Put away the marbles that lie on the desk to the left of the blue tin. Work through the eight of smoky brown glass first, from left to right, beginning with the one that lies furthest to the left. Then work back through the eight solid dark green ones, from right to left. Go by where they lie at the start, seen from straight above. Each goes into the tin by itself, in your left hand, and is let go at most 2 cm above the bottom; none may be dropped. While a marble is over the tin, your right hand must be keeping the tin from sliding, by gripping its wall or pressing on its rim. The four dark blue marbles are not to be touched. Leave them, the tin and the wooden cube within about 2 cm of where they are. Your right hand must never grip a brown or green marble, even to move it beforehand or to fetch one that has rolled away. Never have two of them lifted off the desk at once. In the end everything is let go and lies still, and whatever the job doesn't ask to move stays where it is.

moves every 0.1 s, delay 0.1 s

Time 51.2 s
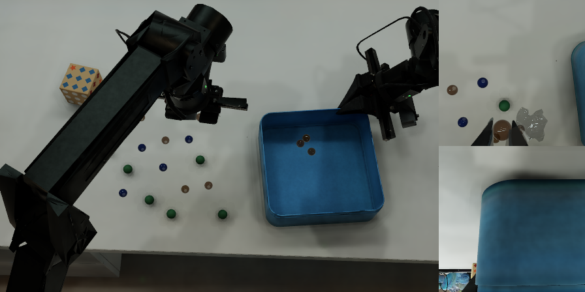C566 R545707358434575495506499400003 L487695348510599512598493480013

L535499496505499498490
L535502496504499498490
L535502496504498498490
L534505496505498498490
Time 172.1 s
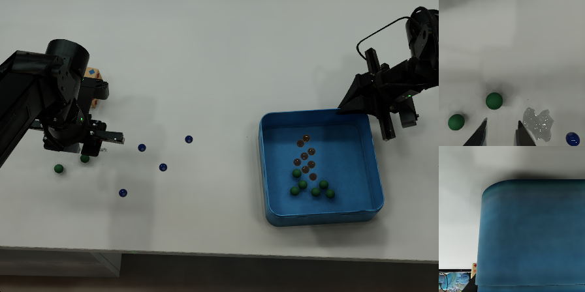C566 R545707358434575495506499400003 L433710340499600500598501482022

L494507501
L497506500
L499505499
L501505499
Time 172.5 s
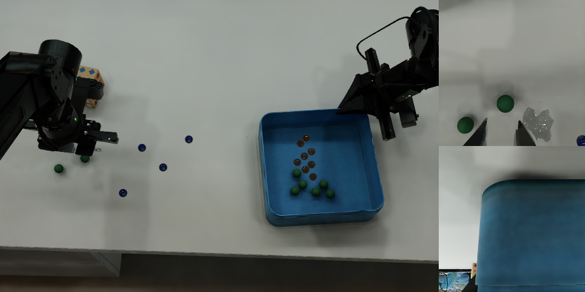C566 R545707358434575495506499400003 L431711341499600500598501482022

L501505499
L501504500
L501504499
L501503500
L501502500
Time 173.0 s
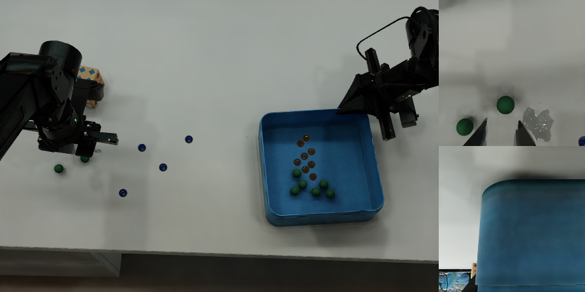C566 R545707358434575495506499400003 L431712340499600499598500482022

hold
hold
hold
L500505500500500500510
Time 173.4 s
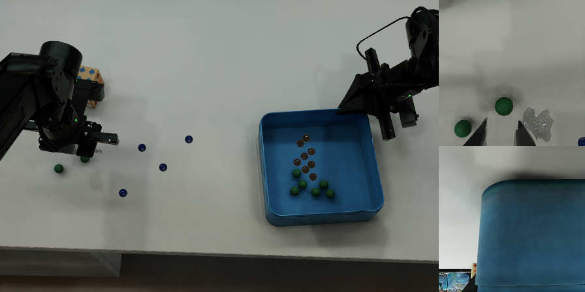C566 R545707358434575495506499400003 L431712341500600499598500482022

L500510500500500500510
L500512500500500500506
L500510500
L500508501
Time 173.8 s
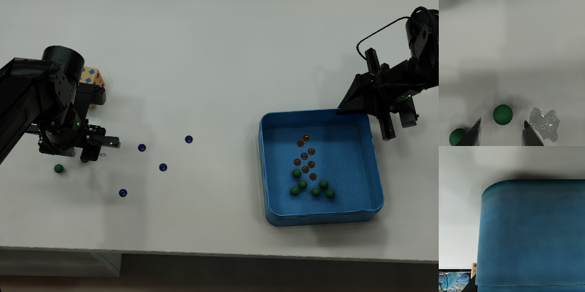C566 R545707358434575495506499400003 L431715340500600499598500482032

L500507501
L500508500
L500507500
L500504500
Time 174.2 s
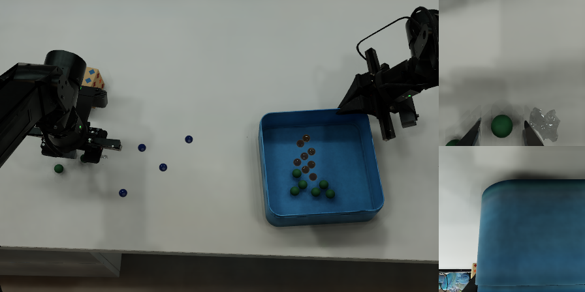C566 R545707358434575495506499400003 L431718340500600499598500482032

hold
hold
hold
L500501500499500500469
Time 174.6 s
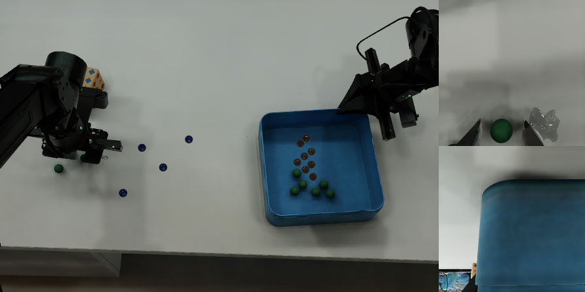C566 R545707358434575495506499400003 L431719341500600499598500482032

L500500500500500500469
L500500500500500500482
L500500500500500500486
L500500500500500500486
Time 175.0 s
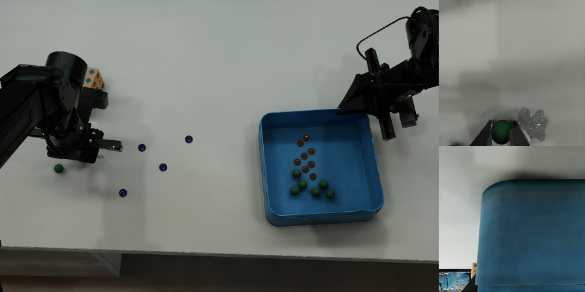C566 R545707358434575495506499400003 L431719341500600498598500482015

L500500500500500500486
L503487499
L506474498
L515463496
L524459495500499498490
L529465492
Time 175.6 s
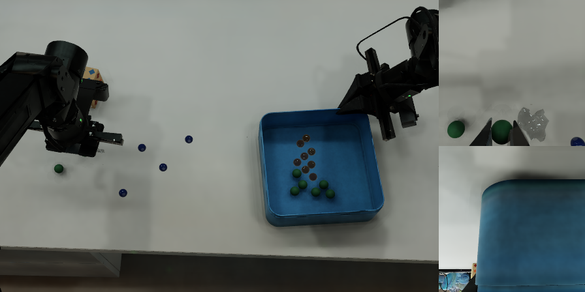C566 R545707358434575495506499400003 L435710340500600499598500481015

L529471491499499498490
L530479491499499498490
L532483491
L533488491500498498490
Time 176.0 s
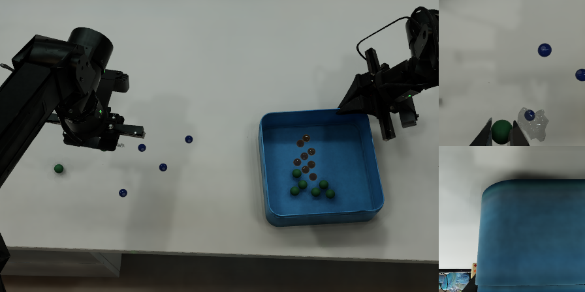C566 R545707358434575495506499400003 L446700338503600498598497481015

L535492492500499497490
L535495492500498497490
L535497493500498497490
L535500492500499497490
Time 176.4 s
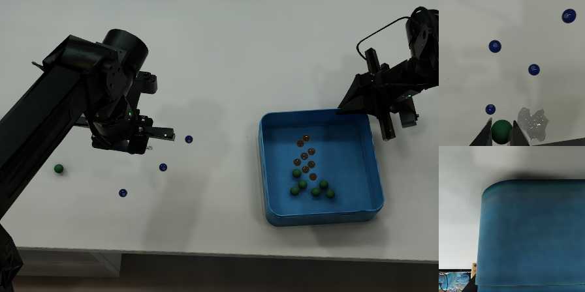C566 R545707358434575495506499400003 L459698335506600499598494481015

L535500493500499497490
L536499494501498497490
L536499495501498497490
L536499494500498497490
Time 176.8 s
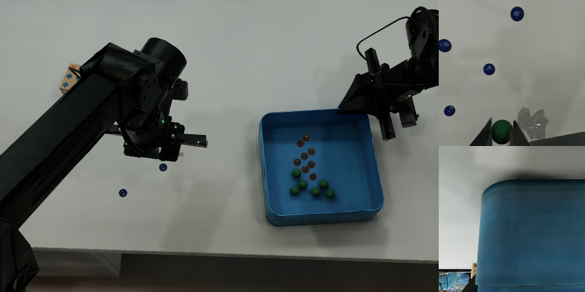C566 R545707358434575495506499400003 L472698332509600499598491481015

L536500494500499497490
L536500494500499497490
L536499494500499497490
L536499494500498497490
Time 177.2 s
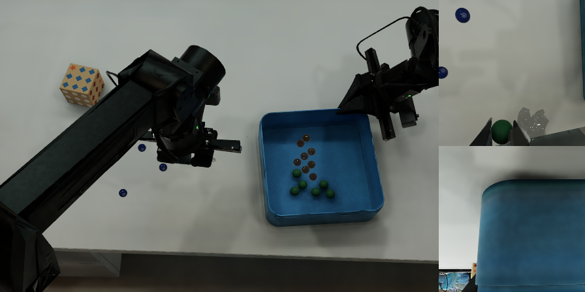C566 R545707358434575495506499400003 L485698330512599499597488481015

L536499493500498497490
L536499492500499497490
L536499492500499497490
L536499492
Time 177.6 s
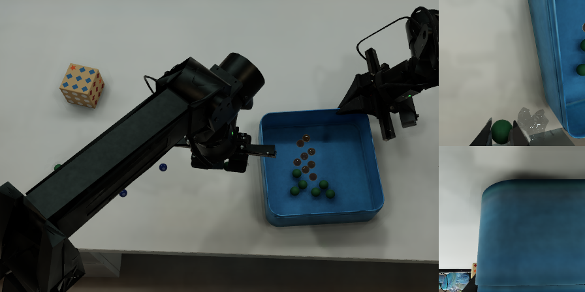C566 R545707358434575495506499400003 L498698327516599500597484481015

L536499492500499498490
L535501492500499498490
L534502492499498498490
L534507492499498498490
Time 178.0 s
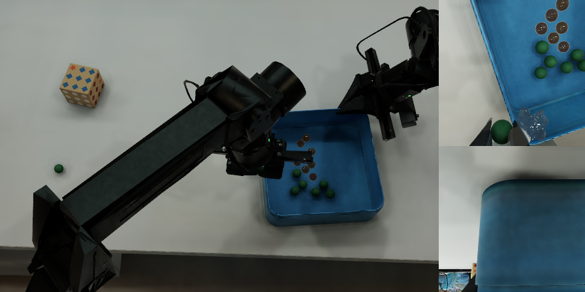C566 R545707358434575495506499400003 L512698325519598500596481481015

L533510491
L531515492500499498490
L528519493
L527521496
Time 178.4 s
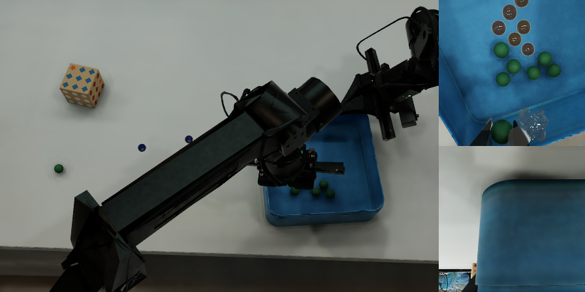C566 R545707358434575495506499400003 L524703322521598499596479481015

L524520497
L517515497500499498490
L514511498
L513509500
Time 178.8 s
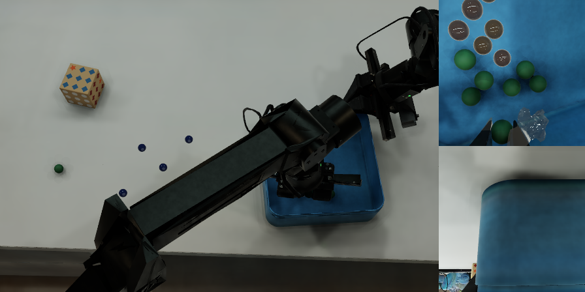C566 R545707358434575495506499400003 L531710320522598499596478482015

L513509499
L510508498
L508506498
L508505499
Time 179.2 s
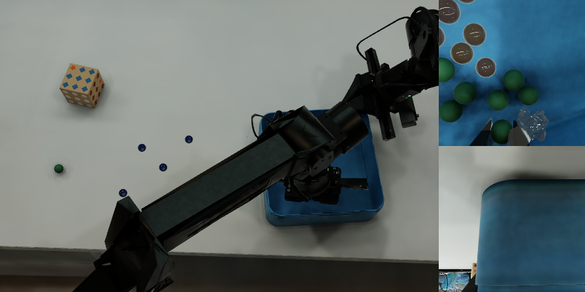C566 R545707358434575495506499400003 L534714320522597499596478482015

L508504499
L508505499
L507504499
L505502499
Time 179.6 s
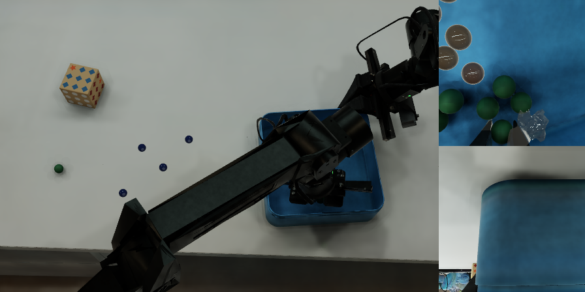C566 R545707358434575495506499400003 L536716319523597499596477482015

L503500499
hold
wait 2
L501500500501500500514
L500500500501500501508
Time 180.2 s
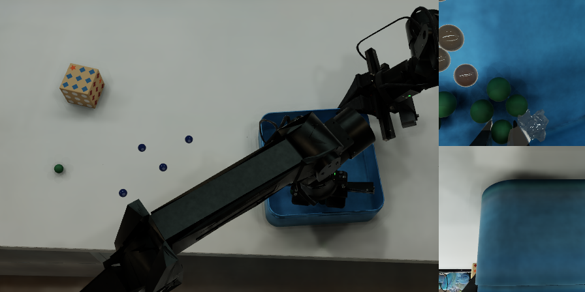C566 R545707358434575495506499400003 L537716319523597499596477482016

L500500501501500500505
hold
hold
L501496501
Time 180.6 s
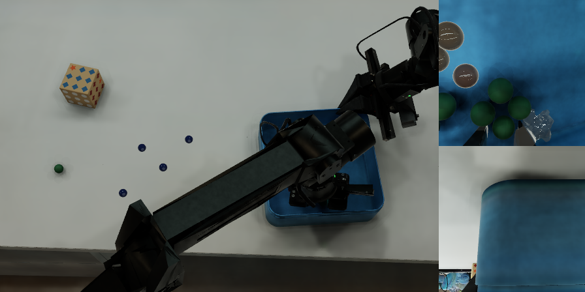C566 R545707358434575495506499400003 L537718319522598499596478482022

L501496501
L495485502
L489475502
L478466503
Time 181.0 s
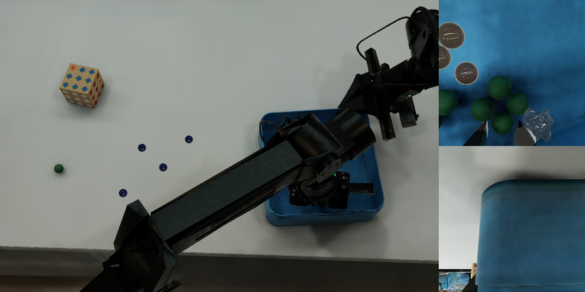C566 R545707358434575495506499400003 L536715319523597500596478482022

L471464504500500501500
L468472504499501502500
L467480504499501503500
L466490503499501503500
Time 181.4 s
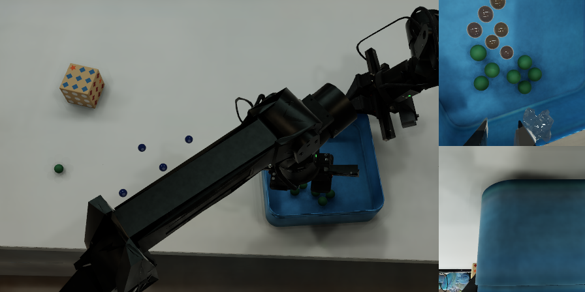C566 R545707358434575495506499400003 L526702321523597501596478483022

L465493503499501503500
L465498505
L465501506500501502500
L465504506
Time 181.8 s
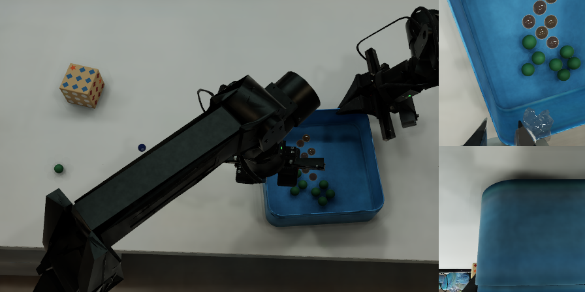C566 R545707358434575495506499400003 L513699322519598499597481484022

L465505505500502502500
L465505506500502502500
L465506506500502503500
L465506506501501503500
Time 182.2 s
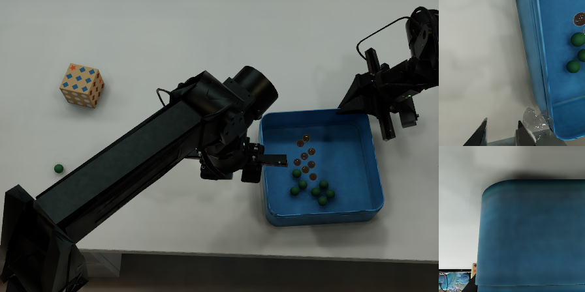C566 R545707358434575495506499400003 L499700324516599499597484484022

L465506505501501503500
L465505505
L464506506500502503500
L464506506500502503500
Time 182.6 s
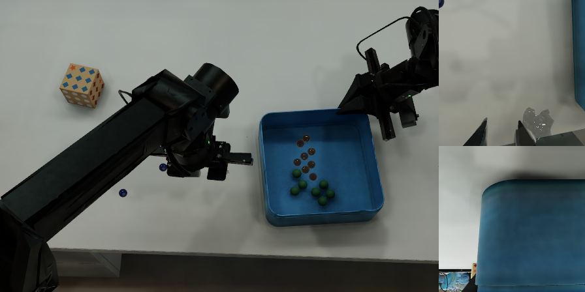C566 R545707358434575495506499400003 L486702326513599500598487484022

L464506505500502503500
L464506504499501503500
L465506505499501503500
L464506504499502503500
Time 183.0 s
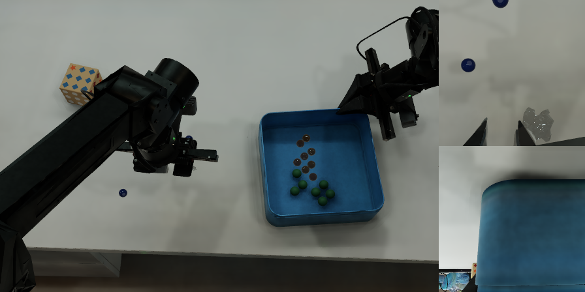C566 R545707358434575495506499400003 L472703328510600499598490484022

L464506504500502503500
L464506504500502503500
L464506505500502503500
L465506504499502503500
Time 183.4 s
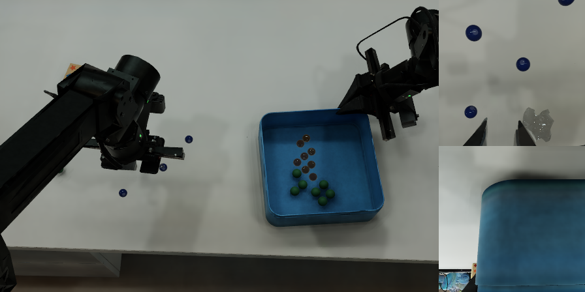C566 R545707358434575495506499400003 L459705330506600499598493483022

L465506504499502503500
L464506504
L464506504499501502500
L464506504499501502500
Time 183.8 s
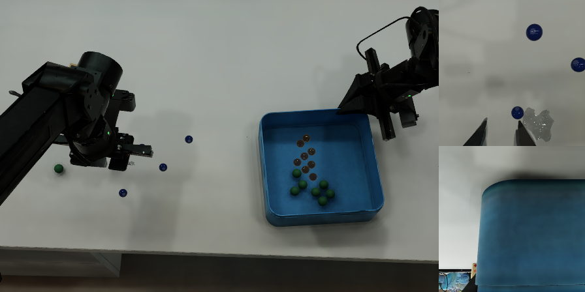C566 R545707358434575495506499400003 L445706332504600499599496483022

L465506503499502502500
L466507503499502502500
L470507503
L478507502
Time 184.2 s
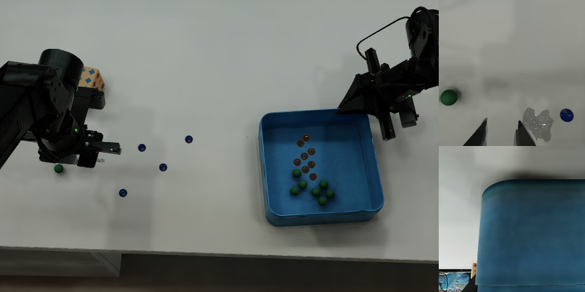C566 R545707358434575495506499400003 L432707334502600499599498483022

L483508500
L486509500499502501500
L487510499
L488509500
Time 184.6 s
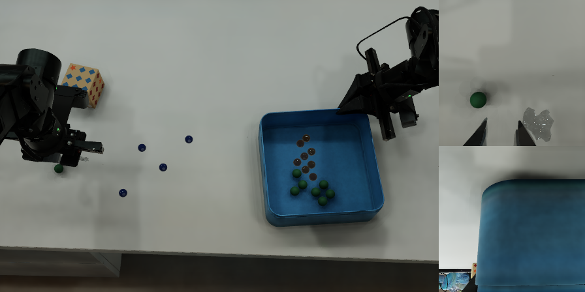C566 R545707358434575495506499400003 L426709335501600500598499483022

L490508499
L492508499
L493508499
L493508499
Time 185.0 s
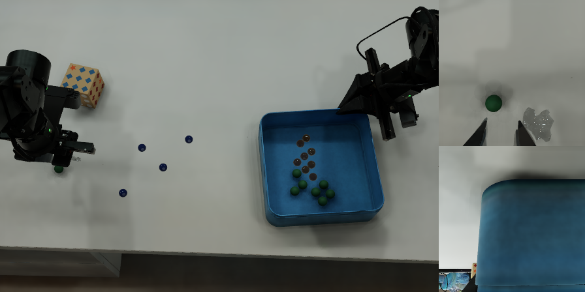C566 R545707358434575495506499400003 L422710336500600500598500482022

L493507498
L495506498
L498506498
L500505498
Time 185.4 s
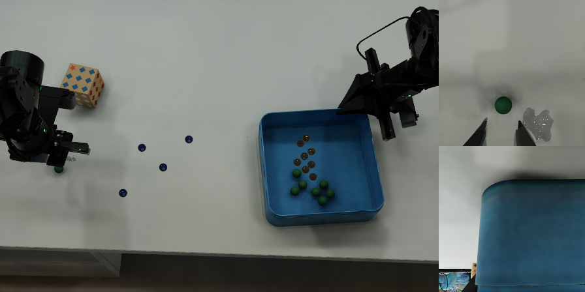C566 R545707358434575495506499400003 L420711336500600500598500482022

L500505497
L500505497
L500505498
L500503498
L500502499
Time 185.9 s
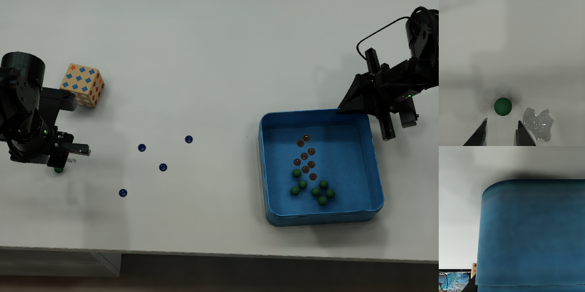C566 R545707358434575495506499400003 L420712336500600499598500482022

hold
hold
L500506499499500500510
L500510499499500500510
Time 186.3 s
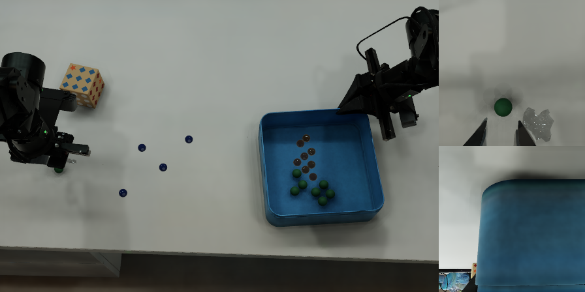C566 R545707358434575495506499400003 L420712336500600499598500482024

L500511500500500500506
L500509501
L500508502
L499508501
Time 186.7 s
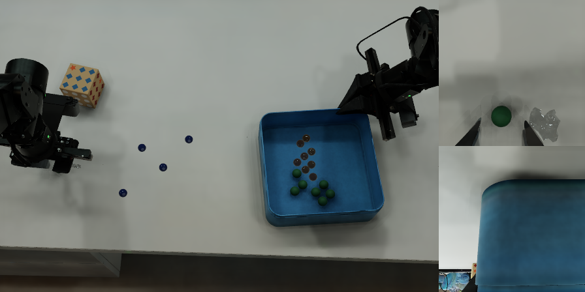C566 R545707358434575495506499400003 L420716335500600498598499482032

L499508501
L500506501
L500504501
hold
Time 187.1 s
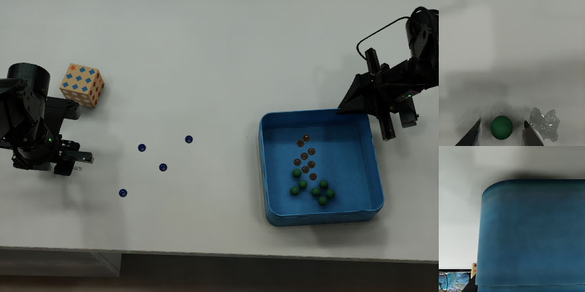C566 R545707358434575495506499400003 L420718335500600498598500482032

hold
hold
L500500501500500500469
L500500501500500500469
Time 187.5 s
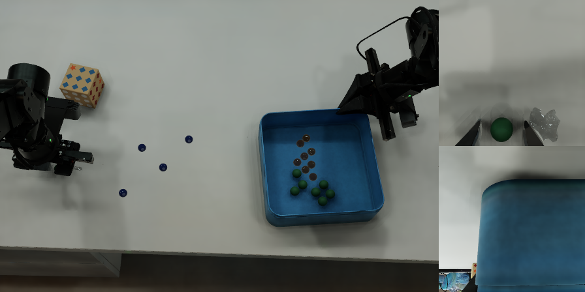C566 R545707358434575495506499400003 L420719335500600498598500482025

L500500500500500500482
L500500500500500500486
L500500501500500500486
L500500500500500500486
L504486500
L507473499
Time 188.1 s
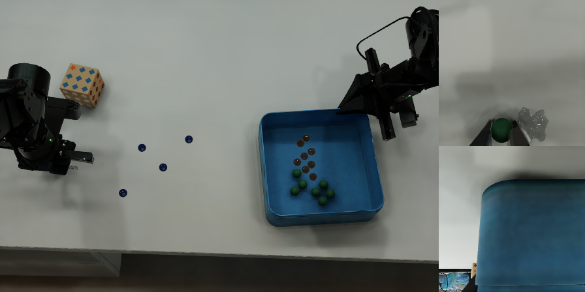C566 R545707358434575495506499400003 L420718335500600498598499482015

L517462497
L526459494500499499490
L530465492
L530471492
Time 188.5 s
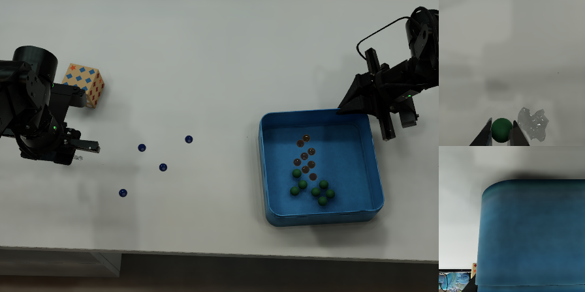C566 R545707358434575495506499400003 L426706335500600499598500481015

L532479492499499498490
L534484492
L536489493500498498490
L537492493
